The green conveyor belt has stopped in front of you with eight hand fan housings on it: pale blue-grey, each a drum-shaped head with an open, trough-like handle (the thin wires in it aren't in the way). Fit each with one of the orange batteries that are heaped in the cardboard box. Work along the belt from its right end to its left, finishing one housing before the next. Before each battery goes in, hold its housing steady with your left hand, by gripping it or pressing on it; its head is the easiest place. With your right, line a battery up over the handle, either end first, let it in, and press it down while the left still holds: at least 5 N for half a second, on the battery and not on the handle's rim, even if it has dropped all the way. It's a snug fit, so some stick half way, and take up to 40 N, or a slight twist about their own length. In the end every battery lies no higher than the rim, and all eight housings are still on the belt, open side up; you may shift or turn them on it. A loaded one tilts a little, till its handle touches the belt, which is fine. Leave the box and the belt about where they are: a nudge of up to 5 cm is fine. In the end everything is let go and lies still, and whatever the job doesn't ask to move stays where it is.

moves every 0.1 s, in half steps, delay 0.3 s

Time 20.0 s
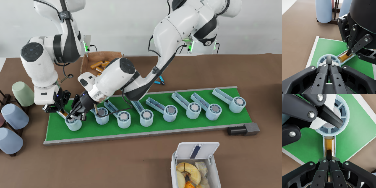C554 R419703376500600500435500424000e408579479 L430695363430569480473500596000e561632453

R502514498 L518528499502500494500
R502514498 L518528499502500494500
R502514498 L518528499502500492500
R502514500 L518528499502500492500
R502514500 L518528499502500492500
R502514500 L518528499502500492500
R502514500 L518528499502500492500
R502514500 L518528499502500492500
R502514500 L518528501502500492500
R502514500 L518528499502500492500
R502514500 L518528499502500492500
R502514500 L518528499502500492500
R502514500 L518528501502500492500
R502490500 L518528499502500492500
R502466500 L518528499502500492500
R512424514502502500537 L518504501504502492500
R521388533502506500537 L516478503504502492500
R547390576502514500537 L532454511504506490500
R568406614500522502524 L551434516504508490500
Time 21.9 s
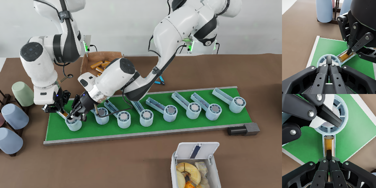C554 R419702375500600500435500424000e407579481 L431696362430569480472500596000e561632453

R581444645498528504511 L577436523504510488500
R582474665498530506500 L601446531502510488500
R578492673498534506500 L625464544504512486500
R572498671498536506500 L636478553505512484500
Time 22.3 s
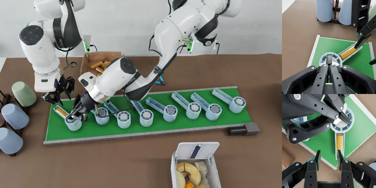C554 R427688382502600502430503428037e405576490 L433694362431570482474500597000e563630452

R568498664496536506500 L636490557503510484500
R569496660496536506500 L632498557500508486500
R571494660496536504500 L604506552500506488500
R573494661496536502500 L579514543498504490500
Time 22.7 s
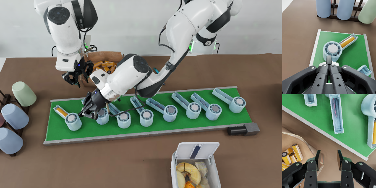C554 R442687405502600503420503440037e402573506 L445691364432572486479499598000e572620451

R567514650496530502500 L551506534498502490500
R557532638496526502500 L531494525498500494500
R537558601496520500500 L521482519
R520576565494514500500 L521478517
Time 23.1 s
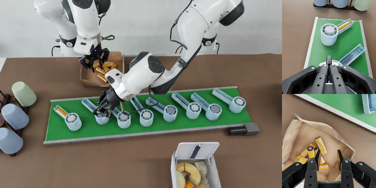C554 R456687427500600503412501453037e399574519 L458695368434574490483498598000e581613451

R503572532496510500500 L524478515496500494500
R497564516496508500500 L524478513496500494500
R500542508498508500500 L522478511
R504526504498508500500 L518480509
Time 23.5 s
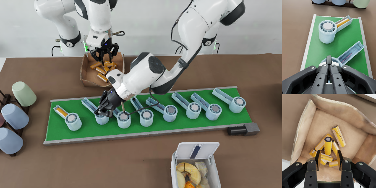C554 R463695442499600502409500458037e397574524 L458696369434574490483498599000e582612451

R504514502500508500500 L512486506
R506508502498506500500 L506494504
R504506502498506500500
R504504502498506500500 L498504498
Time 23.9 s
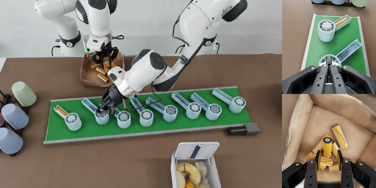C554 R462701443499600502409500459037e398574522 L461693371435575489483500599000e583609453

R504506502 L496504496
R502506502 L494502496
R500504502 L492500496
L492500496
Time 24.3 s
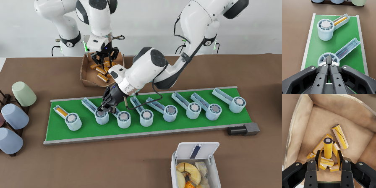C554 R462701443500600501408500461037e399574522 L462693371436576489484500599000e584607454

L492500496
L492500496
L492500496
R498512498 L492506496
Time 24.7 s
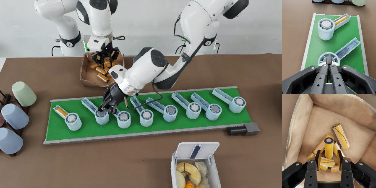C554 R463702444499600501408500462037e399574522 L462693371436576489483500599000e584607454

R500524498500498500500 L494512496
R498534498 L494514494
R500542498 L494516494
R500542498 L494516494
R500538498 L494516494
